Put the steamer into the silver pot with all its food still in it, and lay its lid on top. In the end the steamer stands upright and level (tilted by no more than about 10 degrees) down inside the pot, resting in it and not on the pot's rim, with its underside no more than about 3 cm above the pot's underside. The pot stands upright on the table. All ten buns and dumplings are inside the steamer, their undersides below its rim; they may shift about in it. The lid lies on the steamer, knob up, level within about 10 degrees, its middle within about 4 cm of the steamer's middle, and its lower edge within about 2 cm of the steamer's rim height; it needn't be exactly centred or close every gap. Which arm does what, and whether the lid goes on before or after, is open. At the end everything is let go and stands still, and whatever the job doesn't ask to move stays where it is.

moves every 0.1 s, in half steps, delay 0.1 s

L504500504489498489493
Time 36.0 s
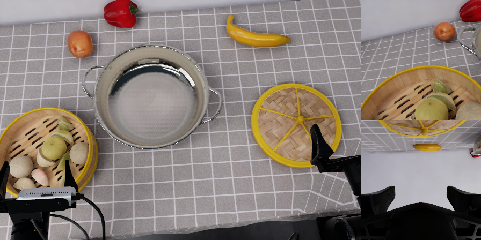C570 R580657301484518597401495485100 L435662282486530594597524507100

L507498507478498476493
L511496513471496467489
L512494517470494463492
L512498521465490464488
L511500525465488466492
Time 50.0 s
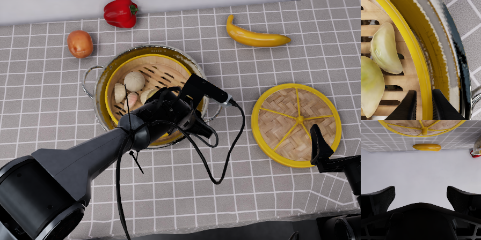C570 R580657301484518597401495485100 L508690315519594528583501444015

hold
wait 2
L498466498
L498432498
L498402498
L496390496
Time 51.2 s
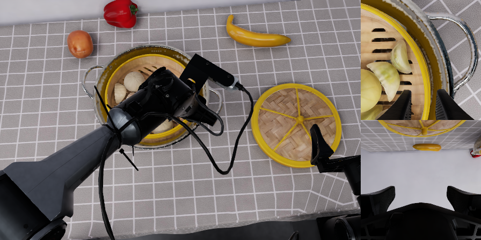C570 R580657301484518597401495485100 L509672316519594530582501443019

L496498496
hold
hold
hold
hold
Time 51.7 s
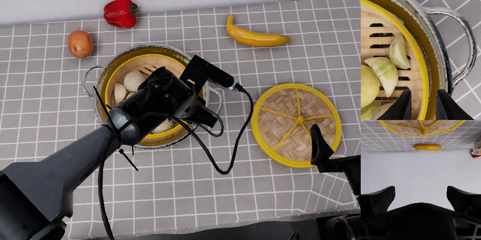C570 R580657301484518597401495485100 L508672315518594528582501443019

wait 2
R497506506486498497491 L500476482509506493500
R495512512471498493491 L498452464518510486500
R495512512473498493495 L498456466518510486500
R495514514467498491490 L500454460520514482500
R494520517463496490491 L499452452522516478500
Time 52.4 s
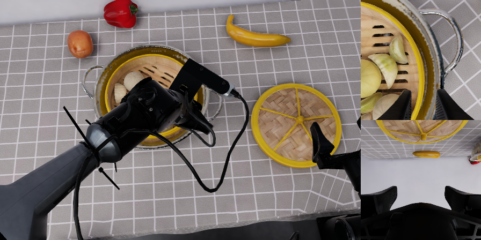C570 R580659302484530594401495485090 L507665310525591534580500441019

R495518514469496491495 L500464460518512484500
R492520515467494489490 L498462458520512480500
R492526519461494488490 L493460449524514478500
R494520516469496491495 L494472461518512484500
R492526519467494491491 L492468457520512480500
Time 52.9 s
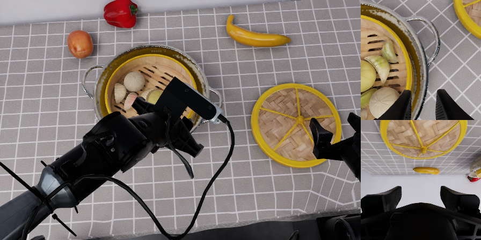C570 R579662305485552584401497484074 L505656301540581543575498434019

R492532521461494490491 L489466451522514478500
R489542527453492487486 L482466438527516473500
R489544527453494487490 L480466438529516473500
R492534517467494491494 L488478459522510480500
R494534516469494491490 L488484463520510482500
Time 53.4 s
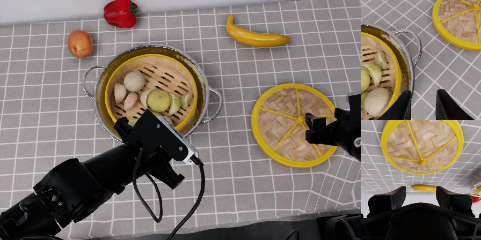C570 R577669310486574566402498481058 L501649290555566550568499427019

R497534514471494491491 L487488467518508482500
R494536516471494491495 L485490466518508484500
R497526510479496494500 L493492475513508487500
R497524508481496494493 L494494479513506489500
R497524506481496494493 L494496481513506489500
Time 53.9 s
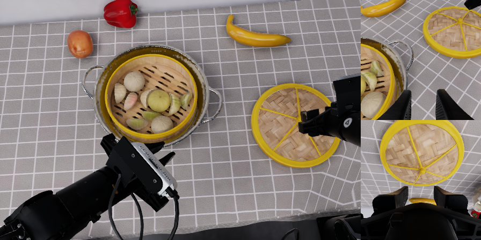C570 R576675313488585552402499479047 L498646283564555554565499424019

R495522506483496494495 L494498483511506489500
R497522506483496494500 L495498485509504491500
R498522504484496494500 L495498485509504493500
R500516504488496495500 L499500492507502493500
R500516502488496495500 L499500492507504493500
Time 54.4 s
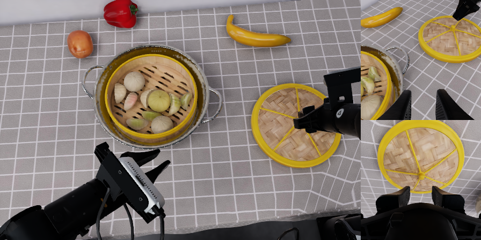C570 R575679314489590543402498479042 L496645280569548555562500422019

R500518502486496495500 L497500490509504493500
R500514502490496495500 L499500492507504495500
R502510500492496495500 L500500496504502496500
R502506500496496496500
R502504500 L504502500
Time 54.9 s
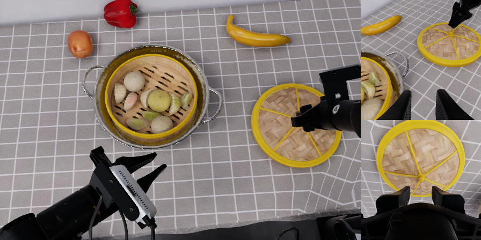C570 R575681315490592538402498478042 L494644278571543556561502421019

R502504498 L504502500
R502504498 L504502500
R502504498 L504502500
hold
hold
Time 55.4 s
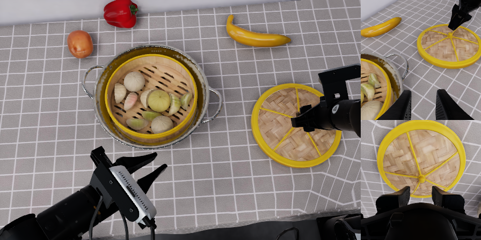C570 R575681314491592537403499477042 L495644278571542556561502421019

hold
hold
R497516506
R497530512
R494536516
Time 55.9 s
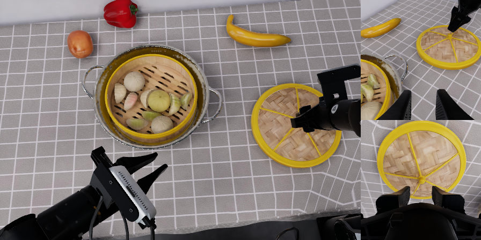C570 R575682315491593536403500476042 L495644278572542556561501421019

R497532514
R497528508
R500524504
R500524502
R500522500
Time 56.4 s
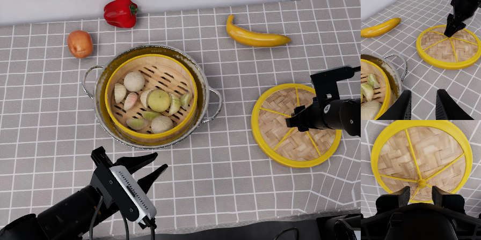C570 R575688317491593536403500476042 L495644278572542556561501421019

R500522500
R500520500
R500516500
R500512500
R500508498502502502492
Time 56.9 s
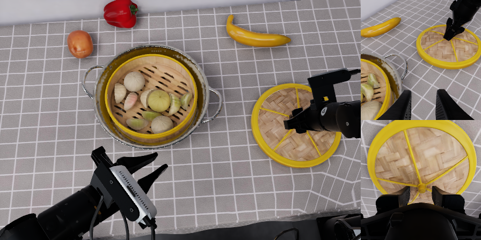C570 R575691317491593536403500475042 L495644278572542556561501421019

R500506498502502502492
R500504498500504502495
R500504498
hold
hold
R500502500502502502465
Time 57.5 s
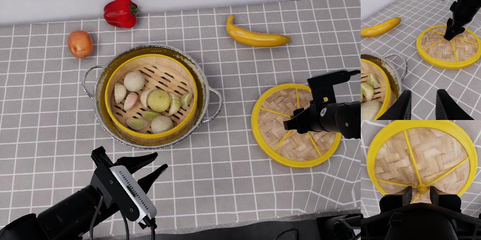C570 R575692317491593536403500476034 L495644278572542556561501421019

R500502500502502502465
R500500500500500500479
R500500500500500500487
R500500500500500500487
R500500500500500500487
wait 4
R500474500
R498450500
R490420501500498500490
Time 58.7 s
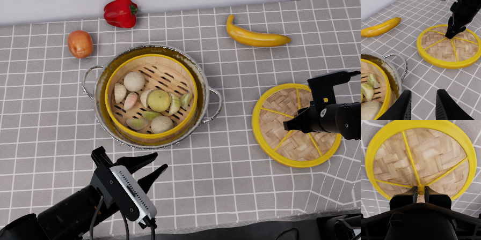C570 R575691316491593536403500476013 L495644278572542556561501421019

R479398508502496500490
R463384510502492500490
R453378509502490500490
R441388508502486498490
R431402509502484498490
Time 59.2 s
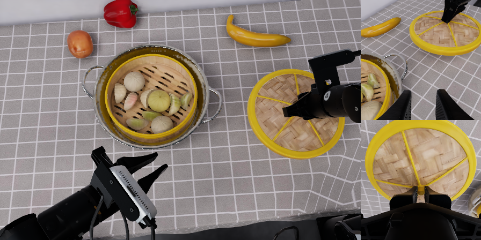C570 R567673318488593535404498472013 L495644278572542556561501421019

R423432508502482498490
R421460510502482498490
R425480510500482496490
R422488512500482496490
R420490514502482496490
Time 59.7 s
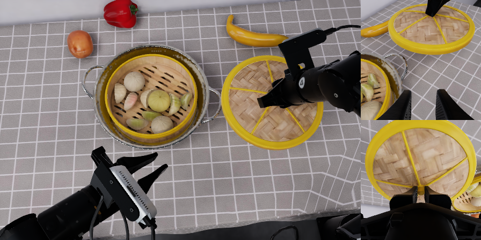C570 R551663320483592534409498460013 L495644278572542556561501421019

R418490516502482498490
R446490513502488498490
R444490514504488498490
R434488513504486498490
R418488516504482498490
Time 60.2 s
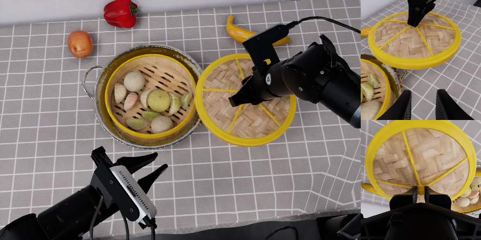C570 R536664322480593532413498450013 L495644278572542556561501421019

R442488514504486498490
R444488514504486498490
R436488514504484498490
R420488516504480498490
R443488510504484498490
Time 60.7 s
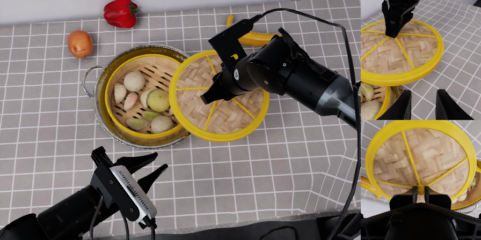C570 R521664324476592530419498442013 L495644278572542556561501421019

R443490508504484498490
R435490509504484498490
R418488512504480498490
R443488508502484498490
R443488508502484498490
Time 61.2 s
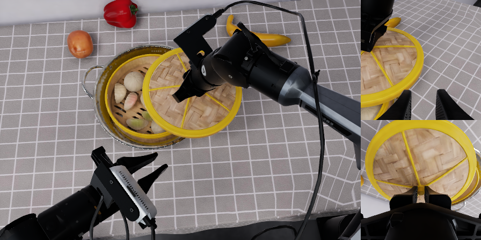C570 R507665326473592529426499433013 L495644278572542556561501421019

R439488508502484500490
R429488509502482500490
R441486504502486500490
R453486503502488500490
R462486502502490500490
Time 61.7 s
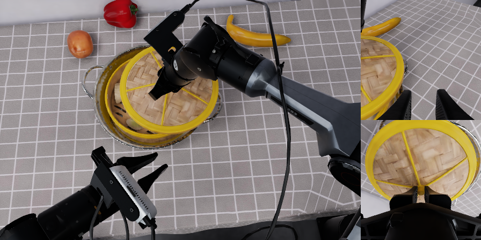C570 R495666329470592527432499427013 L495644278572542556561501421019

R466486502502490500490
R470486501500490498490
R476484500500492498490
R480484500502492500490
R482484500502494500490
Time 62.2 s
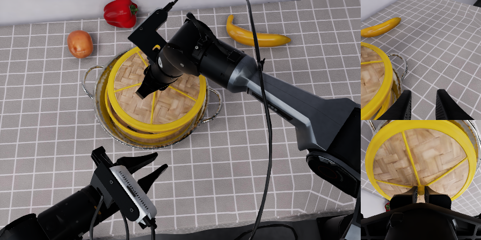C570 R488666329469592525436499423013 L495644278572542556561501421019

R482484500502494500490
R482484500502494500490
R486484499502494500490
R492484497
R496484498
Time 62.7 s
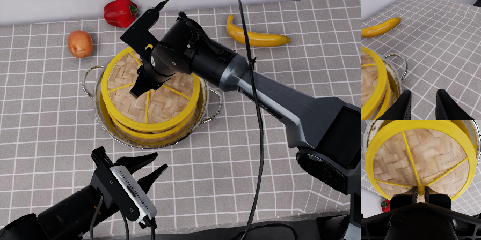C570 R485666330469592524438499422013 L495644278572542556561501421019

R498482498
R500482498
R500482496
R500486498
R500488498
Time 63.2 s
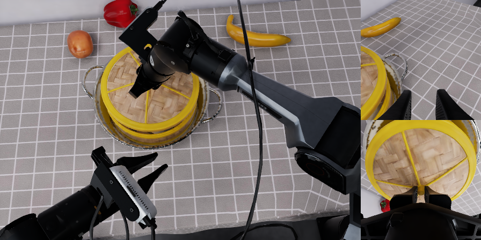C570 R485666330469592524439500421013 L495644278572542556561501421019

R500488500
R500490500
R500492500
R500494500
R500496500
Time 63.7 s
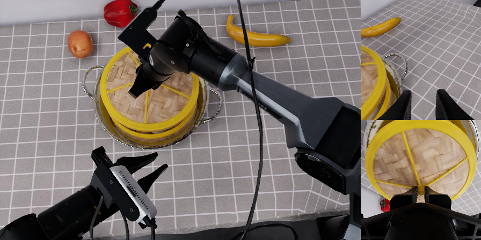C570 R484665330469592524439500421013 L495644278572542556561501421019

hold
hold
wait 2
R500514498
R500526498498500498490
R498534496
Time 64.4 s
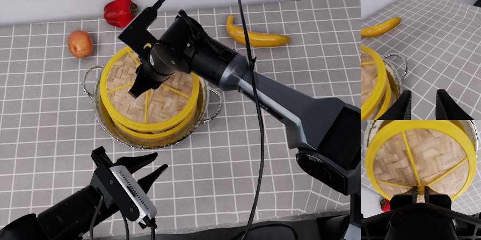C570 R485665329469592524439500421013 L495644278572542556561501421019

R496534498
R494532499498500498490
R496528502
R498530504
R496534502
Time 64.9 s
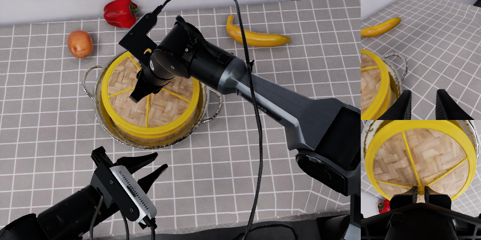C570 R485668328469592523440500420013 L495644278572542556561501421019

R498538502
R498536502
R498530504
R498526504
R498524504
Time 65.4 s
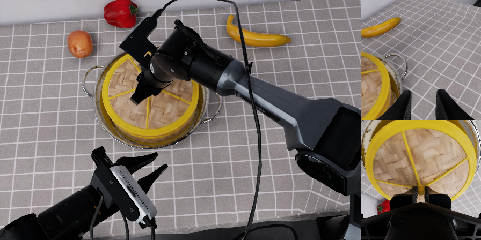C570 R485670328469592523440500420013 L495644278572542556561501421019

R498522504
R500522502
R500522502
R500520502
R500512502
R500504502
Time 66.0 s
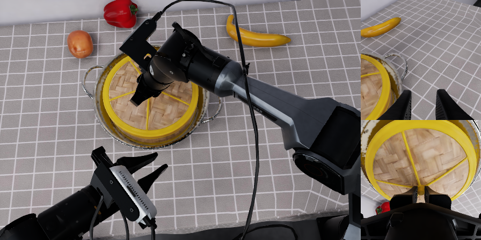C570 R484673328469592523440500420013 L495644278572542556561501421019

hold
hold
R502500500500500500519
R502500500500500500519
R502500500500500500516
hold
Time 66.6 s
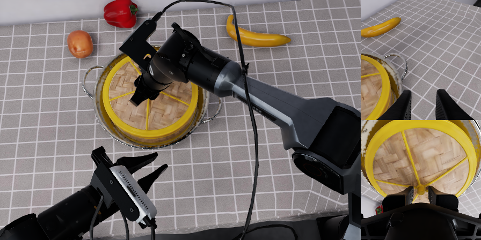C570 R484673328469592523440500420029 L495644278572542556561501421019

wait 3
R506474497
R513448491
R531422477505500507500
R544400466511500513500
R557394458516500520500
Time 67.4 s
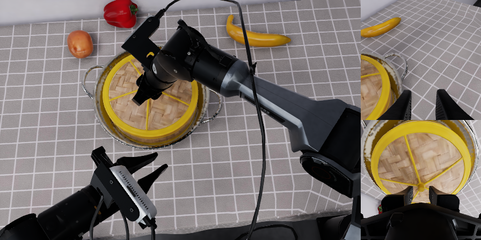C570 R487667326468592524439500420031 L495644278572542556561501421019

R561396454518500524500
R539430468514500520500
R518460484509500511500
R502484496
R500496498
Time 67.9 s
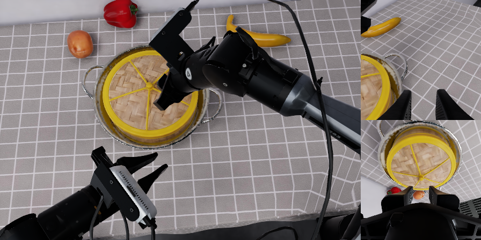C570 R496652320458585531439499421031 L495644278572542556561501421019

R498496498
R498494498
R498494500
R500494500
R500496500
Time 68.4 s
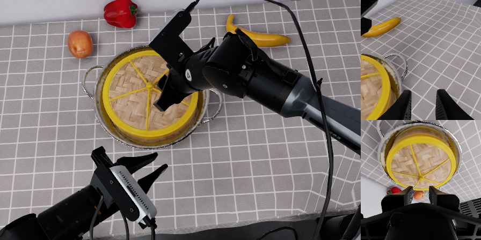C570 R496652320458585531439500421031 L495644278572542556561501421019

hold
hold
hold
hold
hold
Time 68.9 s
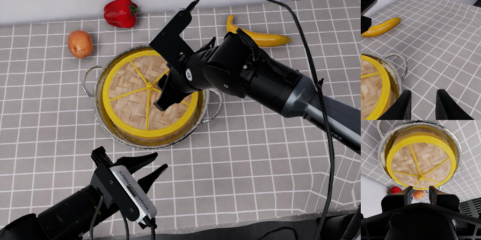C570 R496651320458585532439500421031 L495644278572542556561501421019

hold
hold
hold
hold
hold
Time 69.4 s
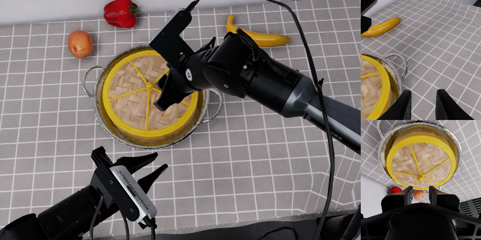C570 R496651320458585532439500421031 L495644278572542556561501421019

hold
hold
hold
hold
